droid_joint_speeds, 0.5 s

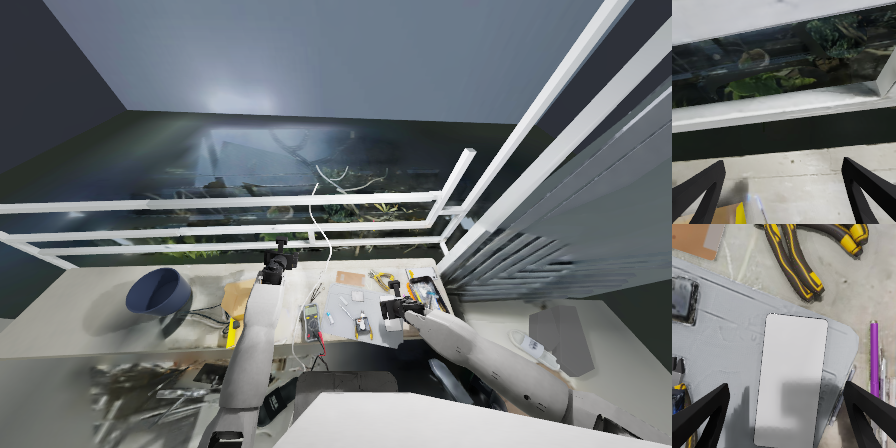R joints -2 -45 49 103 -73 -35 -42, 401 -184 69, 37 7 -92, 17 -98 -1, 86. L joints -7 9 0 -97 0 39 0, 589 290 182, 78 8 -62, -2 -99 -15, 89. Torso joints -310. Base. Camera 161 61 918, 63 0 -77, 0 -100 1

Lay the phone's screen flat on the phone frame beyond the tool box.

[0.07, 0.00, -0.03, 0.03, -0.11, 0.11, -0.16, 0.03, 0.00, 0.00, 0.00, 0.00, 0.00, 0.00, 0.00, 0.01, 0.000, 0.000, 0.000, 0.000]
